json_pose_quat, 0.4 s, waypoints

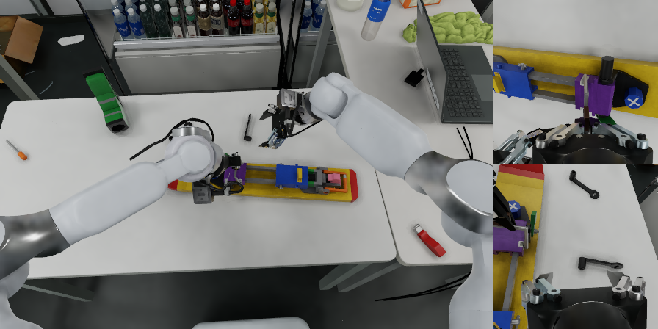R 703 -19 81, 23 48 -85, 97 -6 23, 82. L 604 54 92, 46 -30 -83, 9 95 -29, 7. Camera 168 37 896, 47 -1 -88, -3 -100 0
{"right": {"position": [0.703, -0.019, 0.081], "rotation": [0.092, -0.680, -0.679, -0.261], "gripper": 0.082}, "left": {"position": [0.604, 0.054, 0.092], "rotation": [0.244, 0.010, 0.958, -0.154], "gripper": 0.007}}

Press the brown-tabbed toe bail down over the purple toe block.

{"right": {"position": [0.703, -0.020, 0.081]}, "left": {"position": [0.603, 0.067, 0.086], "rotation": [0.231, -0.025, 0.930, -0.283], "gripper": 0.000}}
